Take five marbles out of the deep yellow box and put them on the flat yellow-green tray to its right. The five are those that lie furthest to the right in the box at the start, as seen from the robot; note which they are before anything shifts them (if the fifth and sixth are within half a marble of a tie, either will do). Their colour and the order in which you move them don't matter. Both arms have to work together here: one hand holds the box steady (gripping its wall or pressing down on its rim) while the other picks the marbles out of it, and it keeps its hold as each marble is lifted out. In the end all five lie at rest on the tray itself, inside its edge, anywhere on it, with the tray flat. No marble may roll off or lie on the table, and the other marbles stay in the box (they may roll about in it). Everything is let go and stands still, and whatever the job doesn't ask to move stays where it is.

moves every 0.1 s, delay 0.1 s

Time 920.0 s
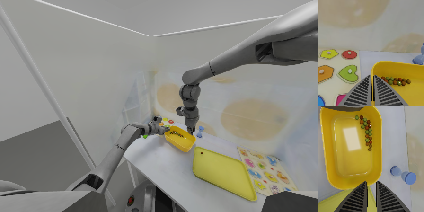C528 R559619372526595519565468569019e589498317 L524638403565548558572484433004e430598280 E500527

R493509510e490502504
R492510511e488502505
R493509512501499500500
R493510511
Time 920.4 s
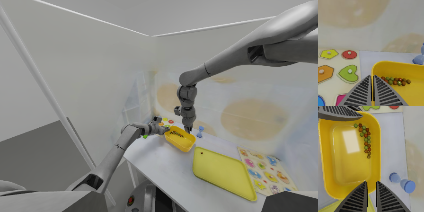C528 R557622375525595520565468569019e585499319 L524638403565548558572484433004e430598280 E500527

R493509508501500500500
R493510508
R494512508502500501500
R493513509
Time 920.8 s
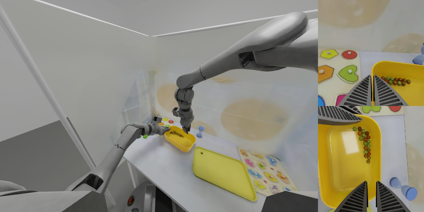C528 R555626379525594521564467569019e582502321 L524638403565548558572484433004e430598280 E500527

R494512509
R494512509501499501500
R494512507
R494511506
